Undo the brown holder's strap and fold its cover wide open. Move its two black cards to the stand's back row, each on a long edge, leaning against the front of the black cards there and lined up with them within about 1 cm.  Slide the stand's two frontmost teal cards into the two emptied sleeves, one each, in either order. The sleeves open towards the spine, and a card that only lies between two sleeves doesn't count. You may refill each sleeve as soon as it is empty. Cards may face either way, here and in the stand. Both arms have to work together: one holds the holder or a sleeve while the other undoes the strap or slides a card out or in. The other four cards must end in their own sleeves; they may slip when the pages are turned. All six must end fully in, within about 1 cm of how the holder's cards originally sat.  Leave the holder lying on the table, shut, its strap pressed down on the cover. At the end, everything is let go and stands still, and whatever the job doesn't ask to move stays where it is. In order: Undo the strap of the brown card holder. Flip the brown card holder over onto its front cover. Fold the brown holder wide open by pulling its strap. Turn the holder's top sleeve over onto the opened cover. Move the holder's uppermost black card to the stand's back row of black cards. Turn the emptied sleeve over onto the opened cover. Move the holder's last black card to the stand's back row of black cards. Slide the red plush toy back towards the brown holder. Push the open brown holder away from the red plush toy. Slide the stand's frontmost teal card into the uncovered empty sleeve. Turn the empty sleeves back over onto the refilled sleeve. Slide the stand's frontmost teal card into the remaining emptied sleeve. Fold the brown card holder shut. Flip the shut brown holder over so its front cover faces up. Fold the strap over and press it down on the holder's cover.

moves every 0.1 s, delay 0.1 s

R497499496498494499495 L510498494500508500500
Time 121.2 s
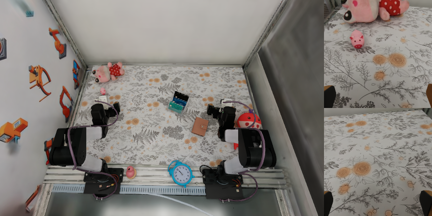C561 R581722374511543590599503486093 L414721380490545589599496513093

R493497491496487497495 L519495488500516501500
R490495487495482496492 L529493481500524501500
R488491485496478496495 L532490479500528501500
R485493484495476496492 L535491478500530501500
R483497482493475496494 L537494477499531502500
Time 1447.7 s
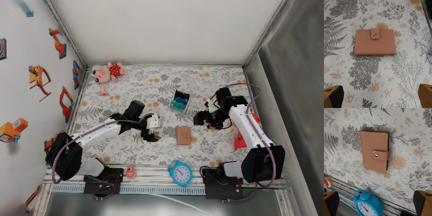C561 R545705334453588500588547497079 L494710329578563498499498400076

hold
hold
hold
hold
hold
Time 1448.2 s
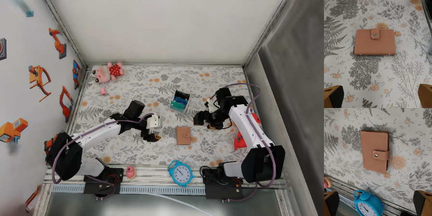C561 R545705334453588500588547497079 L494710329578563498499498400076

done
